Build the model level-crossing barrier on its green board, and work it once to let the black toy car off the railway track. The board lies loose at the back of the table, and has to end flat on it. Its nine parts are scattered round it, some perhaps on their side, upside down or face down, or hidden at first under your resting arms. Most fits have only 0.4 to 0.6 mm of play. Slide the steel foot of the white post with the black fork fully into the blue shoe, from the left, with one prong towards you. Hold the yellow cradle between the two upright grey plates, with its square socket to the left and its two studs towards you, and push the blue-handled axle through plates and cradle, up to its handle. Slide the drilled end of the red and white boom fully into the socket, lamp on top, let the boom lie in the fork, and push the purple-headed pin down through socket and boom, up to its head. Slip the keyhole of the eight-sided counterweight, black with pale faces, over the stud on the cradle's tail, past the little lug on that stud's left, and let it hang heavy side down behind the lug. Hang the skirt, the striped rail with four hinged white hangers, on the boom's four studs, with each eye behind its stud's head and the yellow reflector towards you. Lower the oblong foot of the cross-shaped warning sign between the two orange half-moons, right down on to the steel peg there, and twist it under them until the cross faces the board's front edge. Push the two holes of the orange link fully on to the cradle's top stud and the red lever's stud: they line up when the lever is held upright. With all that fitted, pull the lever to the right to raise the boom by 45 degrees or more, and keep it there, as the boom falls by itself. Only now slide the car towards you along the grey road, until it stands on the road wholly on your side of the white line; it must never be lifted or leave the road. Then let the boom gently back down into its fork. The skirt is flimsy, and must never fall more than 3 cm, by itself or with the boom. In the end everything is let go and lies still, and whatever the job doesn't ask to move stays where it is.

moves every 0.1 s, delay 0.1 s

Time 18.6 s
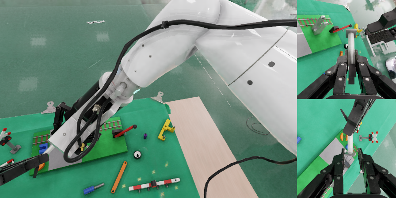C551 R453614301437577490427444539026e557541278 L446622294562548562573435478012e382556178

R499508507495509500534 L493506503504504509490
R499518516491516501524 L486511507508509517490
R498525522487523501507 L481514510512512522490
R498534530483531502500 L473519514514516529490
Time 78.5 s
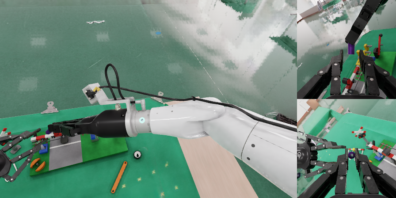C551 R442621314406534509529560574013e573564268 L438623311560519577565545439030e392571192

L508503509
L507503507
L506502505
L503502503
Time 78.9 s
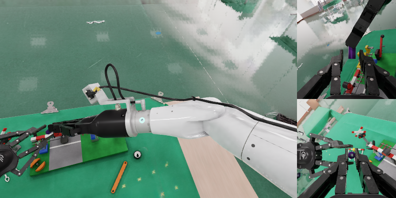C551 R442621314406534509529560574013e573564268 L441624314560518578565545439030e393572194

L503501501
L502501500
L502501499
L502501499
L502501499
L501501500
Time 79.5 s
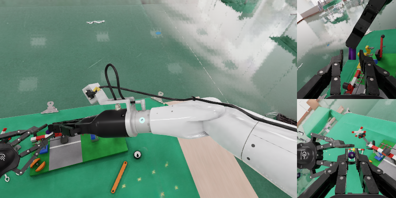C551 R442621314406534509529560574013e573564268 L441624314560518578565545439030e394572195

hold
hold
hold
L501500500500500500470
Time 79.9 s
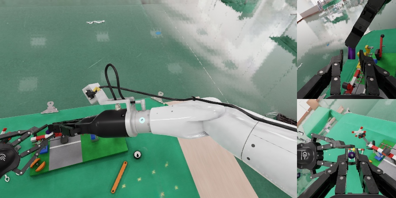C551 R442621314406534509529560574013e573564268 L441624314560519578565545439030e394572195

L500500500500499500470
L500500500500499500480
L499500499500500501487
L499500500501500501487
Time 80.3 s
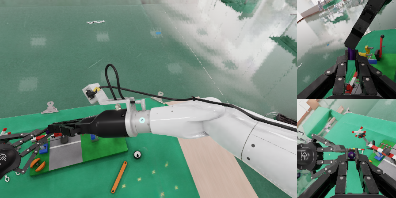C551 R442621314406534509529560574013e573564268 L442624314560519578565545439013e394572194

L499500500500500500487
hold
hold
hold
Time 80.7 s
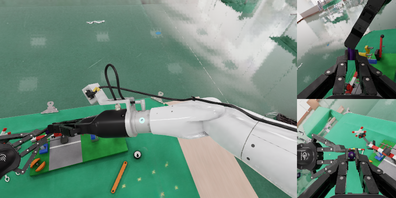C551 R442621314406534509529560574013e573564268 L441624314560519578565545439013e394572194

hold
R500500500500501500514
R500500500500501500514
R501501500499500500512
R501502500
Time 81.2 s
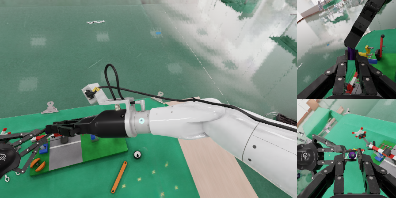C551 R442620314406534510529560574023e574564268 L441624314560519578565545439013e394572194

hold
R499499498
hold
R504499500
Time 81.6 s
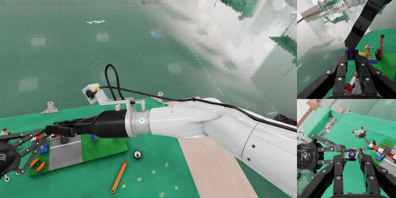C551 R442621314406534509529561574026e574564268 L441624314560519578565545439013e394572194

R507498500
R512496500
R516494500
R518494499
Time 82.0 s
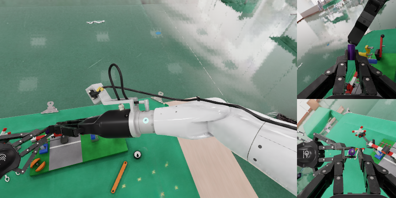C551 R445619314406534509529561574026e576563268 L441624314560519578565545439013e394572194

R517495499
R513496499
R510497500
R505498500
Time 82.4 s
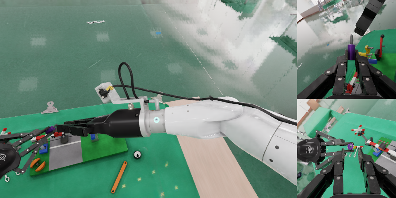C551 R450618313406534509530561574026e581561267 L441624314560519578565545439013e394572194

R502499500
hold
hold
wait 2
R504503502500501499534 L501502503503502507490
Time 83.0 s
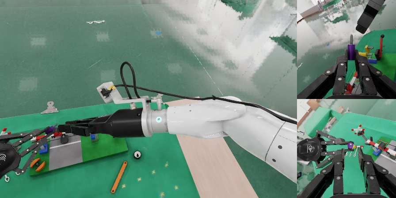C551 R452617313406534509529561574026e582561267 L441624314560519578565545439013e394572194

R508506504499501498534 L503503506506504513490
R518513510498503497524 L505505512512507524490
R524518513498504497506 L507508516517510533490
R534526517497506495500 L508509520519513539490
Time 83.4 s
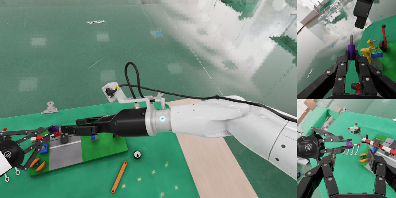C551 R456620316408536511533561572059e584560266 L443626317560525576546567442013e393570196

R539530518496507494500 L508510521521515542490
R542531520496508494500 L508509522522516543490
R542531519496508494500 L509511521522516542490
R535527515496507495500 L511510521522517542490
